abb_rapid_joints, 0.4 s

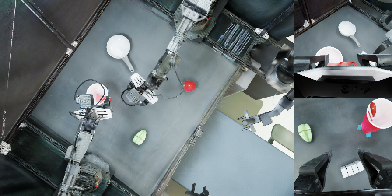R joints 4 10 13 -27 35 39, 19 40 139, 21 56 -80, 95 -30 5, 61. L joints 18 -28 40 12 28 -31, 133 128 217, 31 -67 -68, -80 -57 20, 61. Camera -99 117 1417, 5 -9 -99, -83 -55 0
T_ROB_R: MoveAbsJ [3.7,10.0,12.9,-26.6,34.9,38.5], vmax, fine, tool0;
T_ROB_R: g_MoveTo 61.0;
T_ROB_L: MoveAbsJ [18.2,-27.5,40.4,12.0,28.4,-30.7], vmax, fine, tool0;
T_ROB_L: g_MoveTo 61.0;

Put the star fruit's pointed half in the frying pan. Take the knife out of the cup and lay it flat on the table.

T_ROB_R: MoveAbsJ [6.2,19.4,-2.5,-14.6,44.1,23.3], vmax, fine, tool0;
T_ROB_L: MoveAbsJ [18.2,-22.6,31.3,9.1,40.4,-36.7], vmax, fine, tool0;
